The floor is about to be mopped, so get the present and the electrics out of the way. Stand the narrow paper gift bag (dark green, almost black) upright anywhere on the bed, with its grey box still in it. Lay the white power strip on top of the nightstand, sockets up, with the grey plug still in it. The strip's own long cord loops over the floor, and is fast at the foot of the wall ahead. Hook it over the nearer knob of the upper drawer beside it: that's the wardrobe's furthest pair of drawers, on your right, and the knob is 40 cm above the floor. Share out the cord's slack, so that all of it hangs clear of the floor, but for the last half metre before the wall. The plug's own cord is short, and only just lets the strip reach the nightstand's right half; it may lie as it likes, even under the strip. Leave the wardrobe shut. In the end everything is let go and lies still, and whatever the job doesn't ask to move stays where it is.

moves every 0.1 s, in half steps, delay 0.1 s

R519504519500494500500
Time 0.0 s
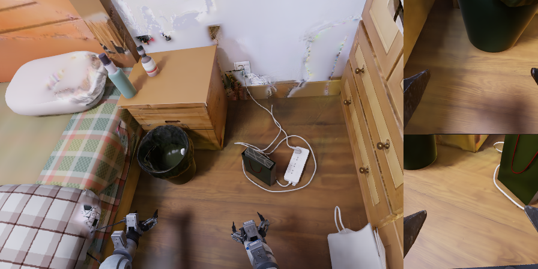C554 R481737312476556579595498530101e531665172 L374738325500555583600501499102e374687173

R538506539500486500500
R558508554500484498500
R560510554500484498500
R560512554500484498500
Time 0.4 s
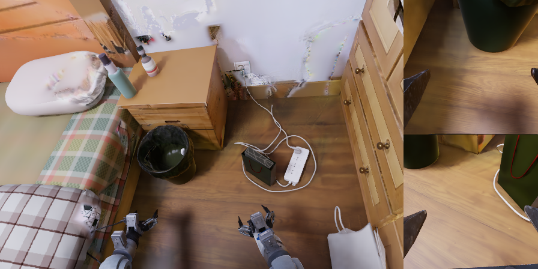C554 R488739320466556576591500541101e540667180 L374738325500555583600501499102e374687173

R543508537500490498500
R541508537500490498500
R542510541500484500500
R562508557500484498500
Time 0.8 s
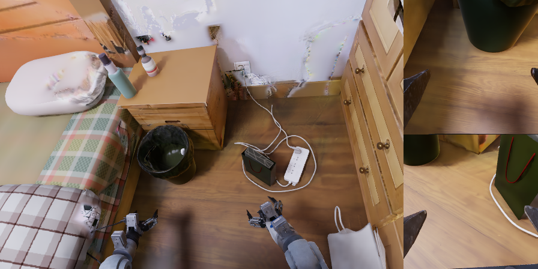C554 R496740328459556572587499550101e548668189 L374738325500555583600501499102e374687173

R545508538500490498500
R543508537500490500500
R544512542498484502500
R560510556500484498500
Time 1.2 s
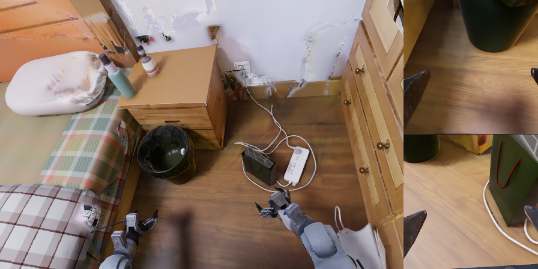C554 R504742336451556567581500559101e554668200 L374738325500555583600501499102e374687173

R544508540500492498500
R539512535498490500500
R542512539498484502500
R558510552500486498500
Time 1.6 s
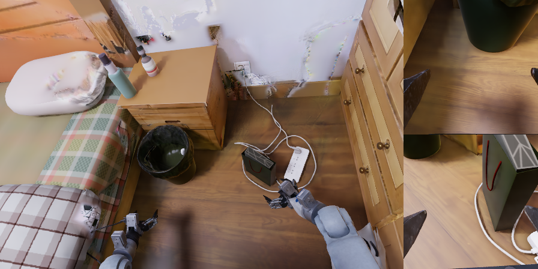C554 R513743344445556562575500566101e559668212 L374738325500555583600501499102e374687173

R543510537500492498500
R532510528498492500500
R528510525498490500500
R532506528500492500500
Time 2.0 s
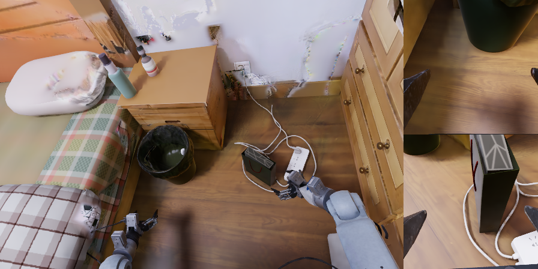C554 R519744350441556558571500571101e562668221 L374738325500555583600501499102e374687173

R525506522500494500500
R520508515
R514504512500496500500
R511504510
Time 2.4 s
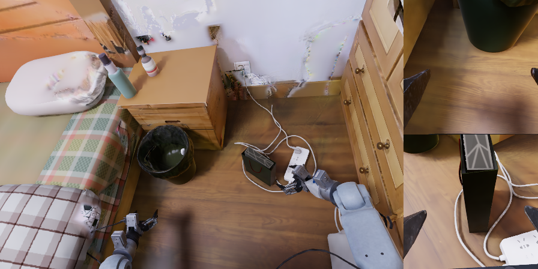C554 R523745354439556556567500574101e562668229 L374738325500555583600501499102e374687173

R512504512500496500500
R513504510
R513502510500496498500
R507502505
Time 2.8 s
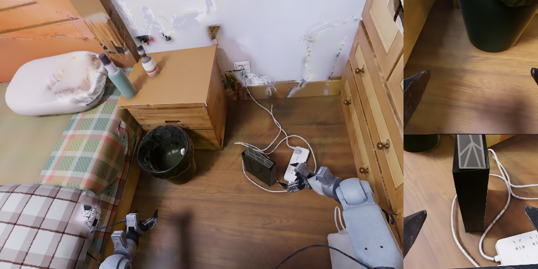C554 R526745356438556554566500576101e562669232 L374738325500555583600501499102e374687173

R504500503
hold
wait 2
R484508512
R468514523500502500500
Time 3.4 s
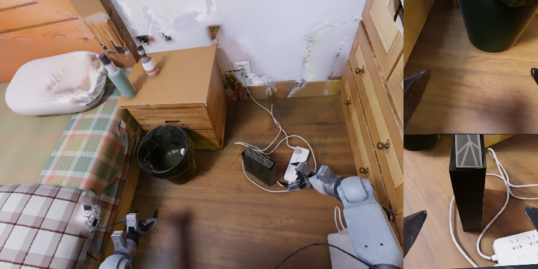C554 R526746357438557554565499576101e562669234 L374738325500555583600501499102e374687173

R449518536
R445520538500504502500
R456512531
R468512525
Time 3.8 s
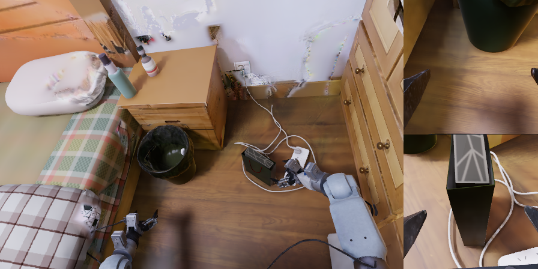C554 R516749363438556555566500575101e557674238 L374738325500555583600501499102e374687173

R471512526
R472510524
R484508514
R490506511
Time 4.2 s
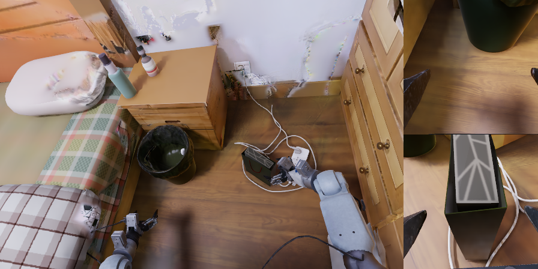C554 R511751367438556555566500575101e554676241 L374738325500555583600501499102e374687173

R490506513
R486506512
R488506512
R488506510
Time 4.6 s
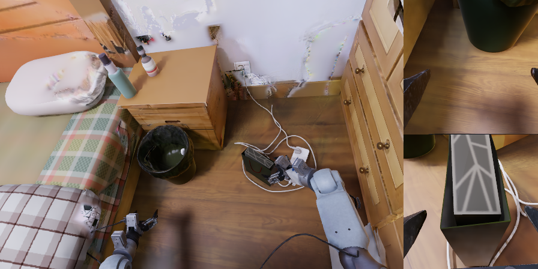C554 R509752369438556555566500575101e553677243 L374738325500555583600501499102e374687173

R488506510
R488506510
R495504507498502500460
R498502502498502500460
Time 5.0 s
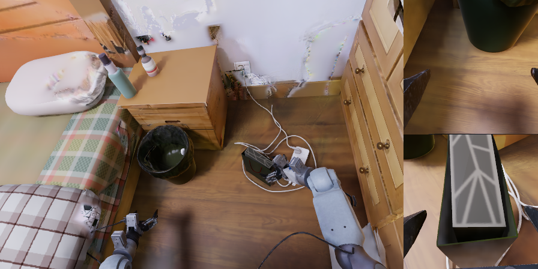C554 R507753371438556555567500575097e551678245 L374738325500555583600501499102e374687173

R500500500500500500460
R500500500500500500460
R500500500500500500460
R500500500500500500460
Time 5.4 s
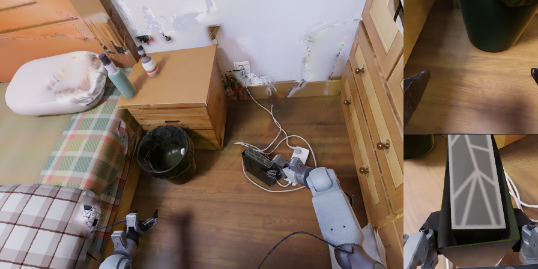C554 R507753371439556555567500574049e551678245 L374738325500555583600501499102e374687173

R500500500500500500460
R500500500500500500460
R500500500500500500460
hold
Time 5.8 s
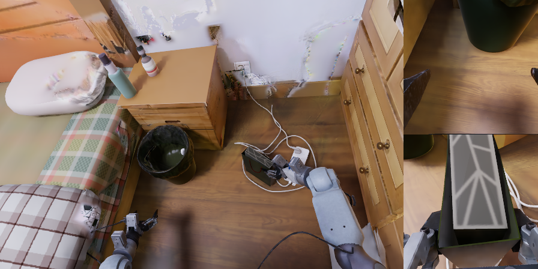C554 R507753371439556555567500574048e551678245 L374738325500555583600501499102e374687173

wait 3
R500488500 L527496510502508498500
R500474500 L554492519507518497500
R500466502 L569490525509524495500e456500521
R499460506 L569492525509524497500e453502525
R497462506 L571492526509524497500
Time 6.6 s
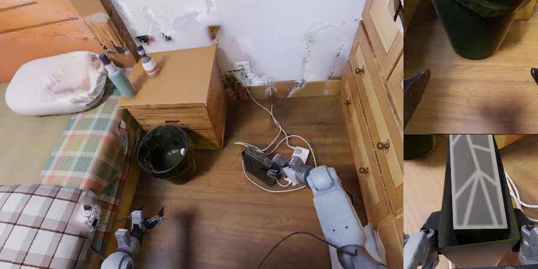C554 R507749371439557554567501574048e553677244 L385736330513551585599499485102e369687176

R499474504 L548496516505514497500
R499470504 L544496517504514499500
R499464504 L559492522507520497500
R499454506 L570490528509524495500
